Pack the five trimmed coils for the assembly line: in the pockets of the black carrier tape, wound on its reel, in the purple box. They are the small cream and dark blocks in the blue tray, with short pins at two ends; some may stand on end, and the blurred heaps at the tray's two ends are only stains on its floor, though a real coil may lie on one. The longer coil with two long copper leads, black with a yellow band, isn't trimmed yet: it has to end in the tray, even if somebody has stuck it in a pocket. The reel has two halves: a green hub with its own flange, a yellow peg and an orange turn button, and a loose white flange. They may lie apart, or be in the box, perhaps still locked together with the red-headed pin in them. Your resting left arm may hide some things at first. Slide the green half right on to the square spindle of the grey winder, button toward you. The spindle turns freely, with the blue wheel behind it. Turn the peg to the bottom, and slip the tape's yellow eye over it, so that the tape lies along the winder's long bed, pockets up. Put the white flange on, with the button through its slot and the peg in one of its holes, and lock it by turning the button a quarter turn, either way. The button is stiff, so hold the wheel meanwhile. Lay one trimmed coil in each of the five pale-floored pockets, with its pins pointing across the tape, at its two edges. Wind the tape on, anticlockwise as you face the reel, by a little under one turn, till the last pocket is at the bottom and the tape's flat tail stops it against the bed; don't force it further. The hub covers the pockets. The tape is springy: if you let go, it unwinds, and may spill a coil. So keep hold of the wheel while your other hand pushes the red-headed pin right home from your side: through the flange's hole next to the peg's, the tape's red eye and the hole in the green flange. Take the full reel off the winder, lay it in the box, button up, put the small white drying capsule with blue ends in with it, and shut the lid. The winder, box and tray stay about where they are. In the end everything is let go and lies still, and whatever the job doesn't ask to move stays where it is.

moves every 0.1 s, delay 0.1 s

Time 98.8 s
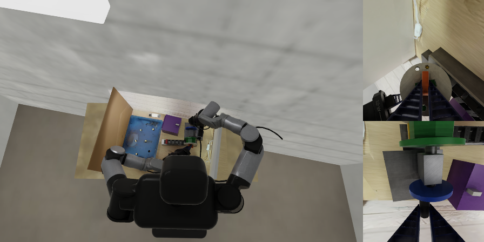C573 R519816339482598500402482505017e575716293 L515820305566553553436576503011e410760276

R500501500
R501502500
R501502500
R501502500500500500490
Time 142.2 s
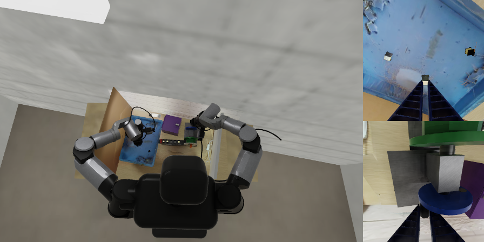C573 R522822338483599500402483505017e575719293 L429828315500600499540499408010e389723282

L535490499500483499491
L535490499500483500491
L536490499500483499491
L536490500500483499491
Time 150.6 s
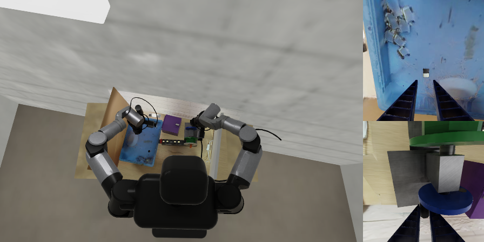C573 R522822338483599500402483505017e575719293 L426835337500600500494500400029e400730288

L499517499
L499510499500500500470
L499504499500500500470
L500501501500501500484
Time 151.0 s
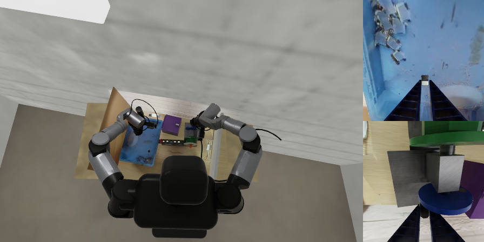C573 R522822338483599500402483505017e575719293 L426839336501600500494500400010e401733288

L500501500500501501491
L500501500500500500491
L500501500500500500491
L500485500
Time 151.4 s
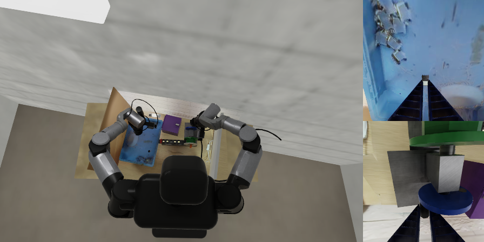C573 R522822338483599500402483505017e575719293 L426839337500600500493500400010e400732288

L500469499
L501475502
L503492502
hold
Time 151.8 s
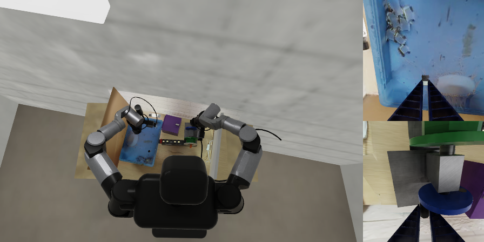C573 R522822338483599500402483505017e575719293 L426831337500600500494500400010e398728288

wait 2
L511497497500492500491
L522495493500484500491
L529493492500483499491
L528493492500482500491
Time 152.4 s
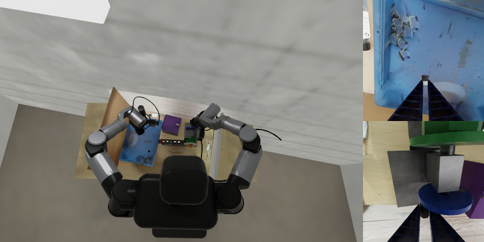C573 R522822338483599500402483505017e575719293 L432830334500600500514500401010e400728289

L528492493501482500491
L529492493501483499491
L528492493500482499491
L528492493500482500491
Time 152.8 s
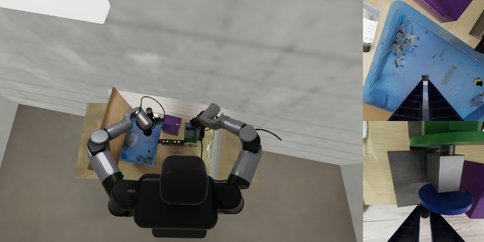C573 R522822338483599500402483505017e575719293 L443827331500600500541500409010e403728291

L527492492500482500491
L527492492500482499491
L526492492501482500491
L527492491501482500491
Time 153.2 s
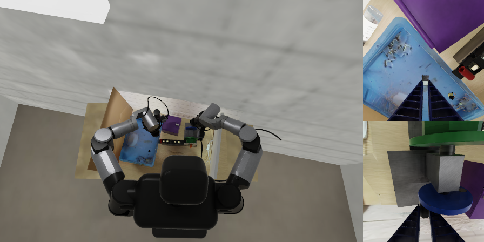C573 R522822338483599500402483505017e575719293 L453824327500600500566500425010e407728293

L527493490500483499491
L526494490500483499491
L525495490500482500491
L526495489500482500491
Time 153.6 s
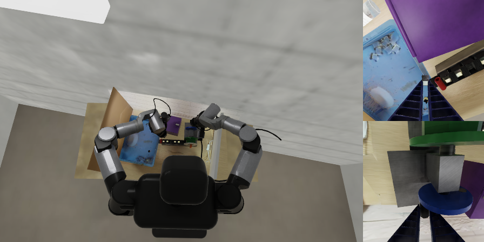C573 R522822338483599500402483505017e575719293 L464822322500600500584500446010e412729295

L525497489500482500491
L524498488500482500491
L515499492500490500491
L513500494501492499491
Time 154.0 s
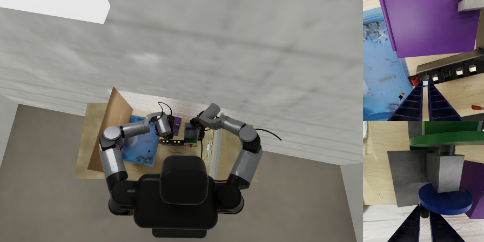C573 R522822338483599500402483505017e575719293 L472821318500600500594500466010e417731296

L513502493501488500491
L515502490500490500491
L508501494499494500491
L506502496500495500491
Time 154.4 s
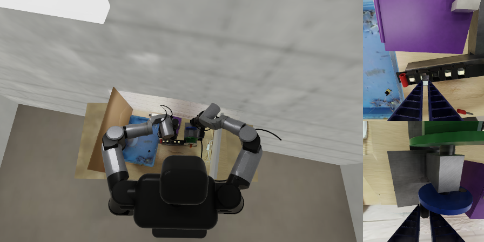C573 R522822338483599500402483505017e575719293 L477822315500600500598500480010e419732297

L506503497500494500491
L507503495500495499491
L505502496500495500491
L506501496500495500491
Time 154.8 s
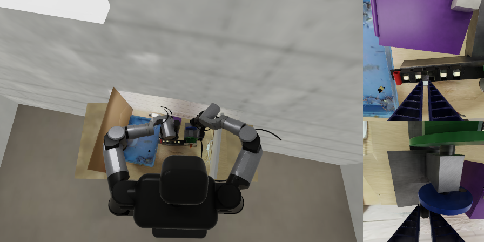C573 R522822338483599500402483505017e575719293 L479823314500600501599500488010e420733297

L506501496500495500491
L505502497500495500491
L504502497
L502501499
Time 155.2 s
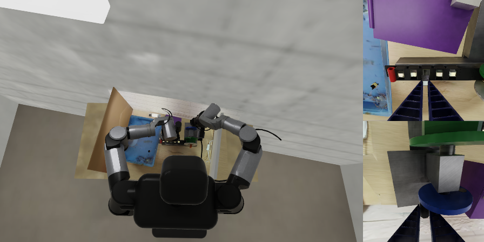C573 R522822338483599500402483505017e575719293 L481823312500600500600500494010e422734297

hold
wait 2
L500504500
L500507500
L500509500
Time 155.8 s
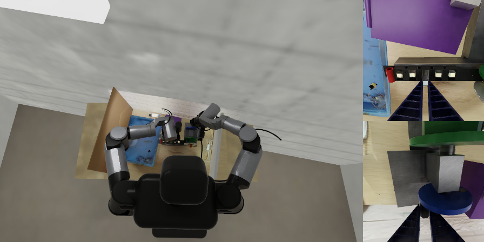C573 R522822338483599500402483505017e575719293 L481824313500600501600500495010e422735297

L500509500
L500506500500500500514
L499502499500500500511
L500500500500500500508
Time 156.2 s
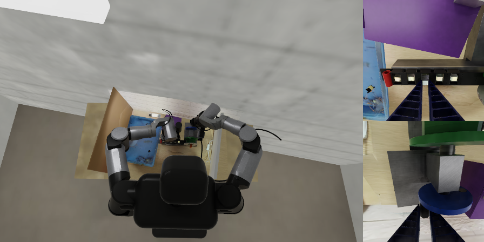C573 R522822338483599500402483505017e575719293 L481826313500600501600500495020e423736296

L500501500
hold
hold
L500485499
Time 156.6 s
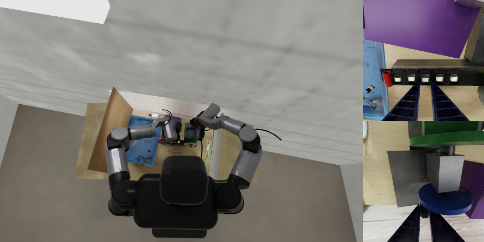C573 R522822338483599500402483505017e575719293 L481827313500600501600500495020e422735297

L500470499
L501476503
L501492502
hold
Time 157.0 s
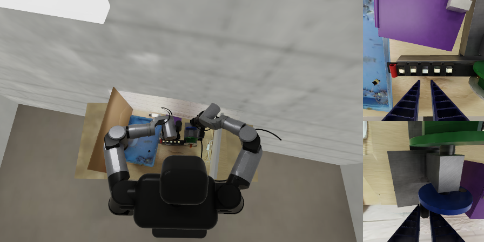C573 R522822338483599500402483505017e575719293 L481819313500600500600500495020e422732297

hold
L502497505500493500506
L505495512500485500506
L507493516501481500500
L506494515501481501500
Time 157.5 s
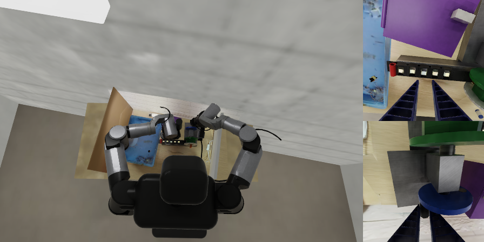C573 R522822338483599500402483505017e575719293 L482818316500600501599500513025e423732298

L506495514501482501500
L506495513501482500500
L505494513501482500500
L505494513501482500500
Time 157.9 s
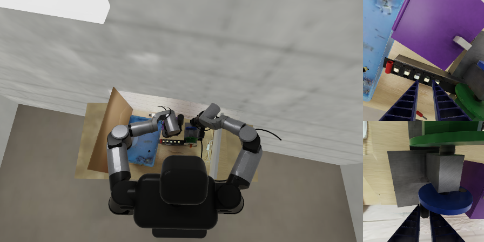C573 R522822338483599500402483505017e575719293 L484816321498600501592501539025e426732298

L506494513501482500500
L506494512501482501500
L506494512501482501500
L506494513501482500500
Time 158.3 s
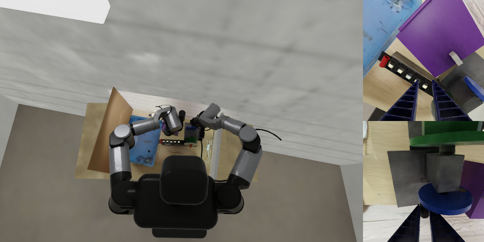C573 R522822338483599500402483505017e575719293 L487814326497600502579501562025e430731299

L506495513501481500500
L506495512501481500500
L506495513501482501500
L506495514501482501500
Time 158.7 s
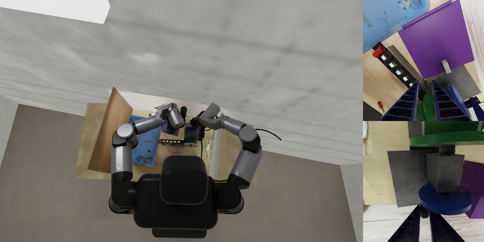C573 R522822338483599500402483505017e575719293 L489812331495600502559501581025e434731299

L506497514501483500500
L504498513501485500500
L503499511501489500500
L503499509501492500500
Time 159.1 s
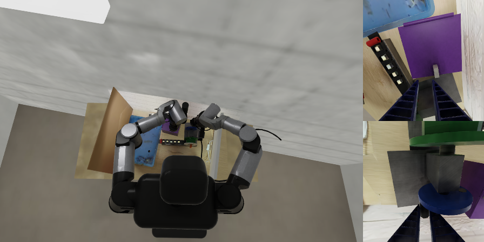C573 R522822338483599500402483505017e575719293 L491811335495600502541500591025e439730300

L502500508500493500500
L503500507500493500500
L503500507501493500500
L503499507501494500500
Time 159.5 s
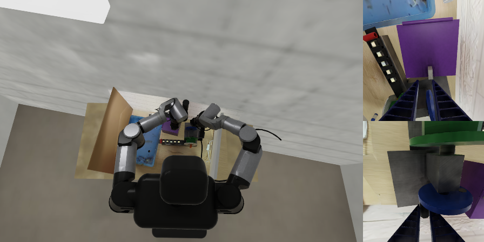C573 R522822338483599500402483505017e575719293 L491812338494600502531500595025e442730300

L502499507500494500500
L502499505500496500500
L501500502
hold
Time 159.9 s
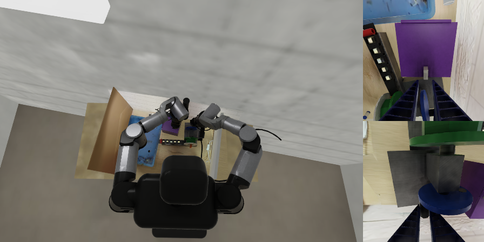C573 R522822338483599500402483505017e575719293 L492811340494600501526500597025e444730299

hold
L501506500500500500495
L501510500500500500495
L499512499500501500495
L499508500
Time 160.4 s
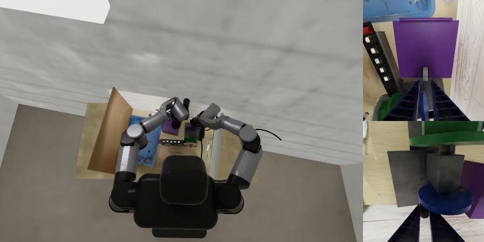C573 R522822338483599500402483505017e575719293 L492814340494600502527500596020e444731299

L499507500
L500507500
L499508500
L500507500
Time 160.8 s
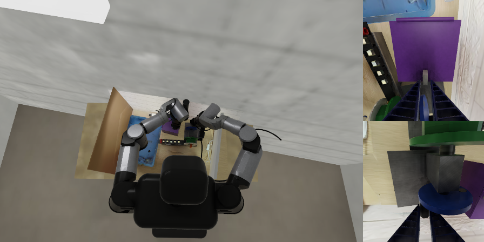C573 R522822338483599500402483505017e575719293 L492817340494600502527500596019e445732299

L499507500
L500505500
L499503500500500500495
L500501500500500500495
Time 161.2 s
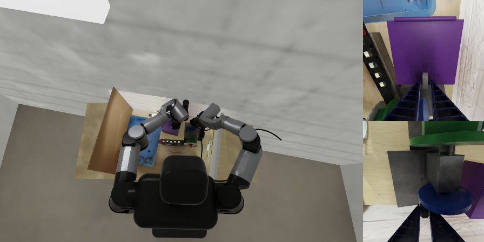C573 R522822338483599500402483505017e575719293 L492818340494600502527500596017e445733298

L500501500500500500495
L500501500500500500495
L500500500500500500495
L500500500500500500495
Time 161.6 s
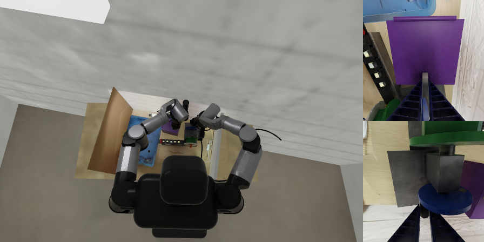C573 R522822338483599500402483505017e575719293 L492819340494600502527500596010e445733298

hold
hold
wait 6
L499496500500500499500
L498492500499500497500
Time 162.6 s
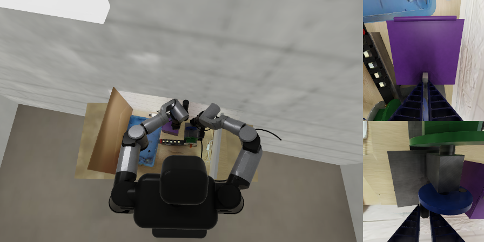C573 R522822338483599500402483505017e575719293 L492818340494600502527500596009e444733299

L496485501498500494500
L495481501498500492500
L492478502498500491500
L490478502498500490500
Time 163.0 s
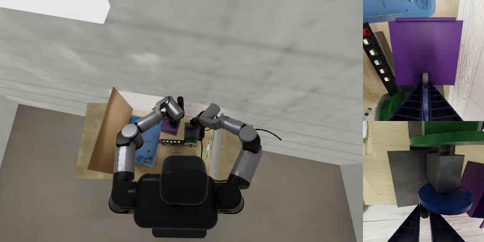C573 R522822338483599500402483505017e575719293 L490811340505600499527500596009e435731299

L486479504498500490500
L485480504497500489500
L484482505497500489500
L481484505498499490500
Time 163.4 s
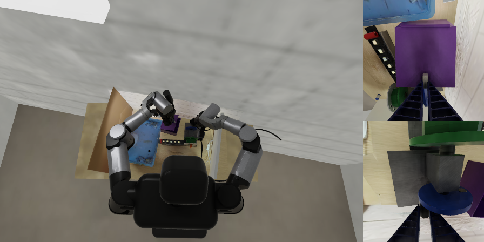C573 R522822338483599500402483505017e575719293 L484803342520598494527500596009e424730298

L479486505498499490500
L479488506498500490500
L477491507497499490500
L476493507497499490500
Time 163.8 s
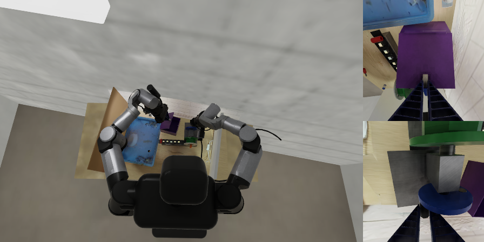C573 R522822338483599500402483505017e575719293 L476798344534593491528499596009e416730296

L484497505498499495500
L486499504498499495500
L486499504499500494500
L483500505498498494500
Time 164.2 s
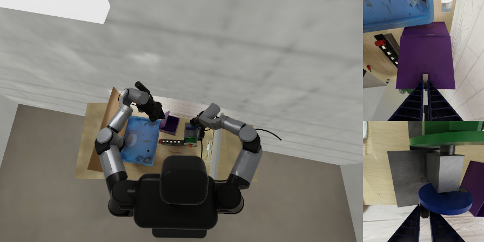C573 R522822338483599500402483505017e575719293 L469797346543590488528499596009e413730295

L489500503499499497500
L491502502499499498500
L491502502499500497500
L491503502499499497500
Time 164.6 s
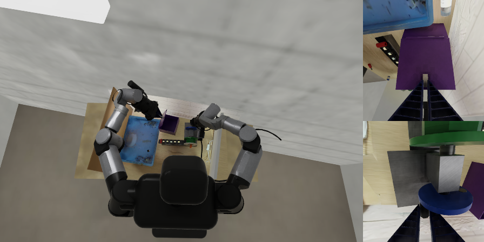C573 R522822338483599500402483505017e575719293 L466797347548587487527499596009e413731295

L492504502
L492504501499499499500
L491504501499500498500
L492504501499500498500
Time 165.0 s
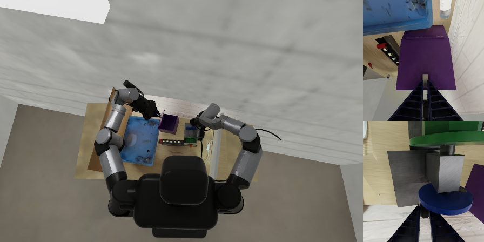C573 R522822338483599500402483505017e575719293 L463797348551585487527499596009e413731295

L495504500
L497503499
L499503499
L499503499
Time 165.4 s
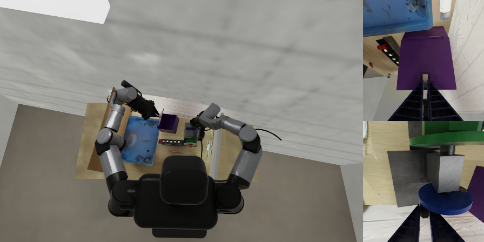C573 R522822338483599500402483505017e575719293 L462797348552584487527499596009e414731295

L499503499
L499503499
L499503499
L499503499
L501501499
L504500499499500499500
L506499499
L506499499
L506499499500500499500
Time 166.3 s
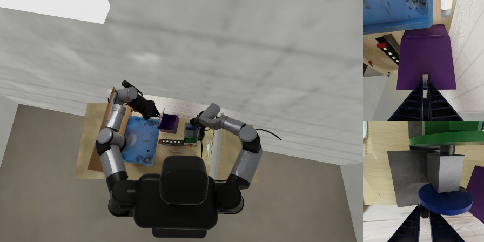C573 R522822338483599500402483505017e575719293 L464797348553584486526500596009e414731296

L506499499
L505499499500500498500
L505499499
L505500498500501498500
